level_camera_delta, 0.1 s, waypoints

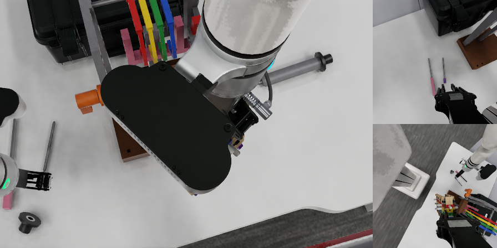R 21 488 185, -8 99 7, -73 -10 68, 23. L -240 763 180, 2 98 18, 100 0 -10, 28. Camera 822, 0 94 34, 100 0 0

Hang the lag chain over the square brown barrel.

R493477506502518503486 L500500500500500500501
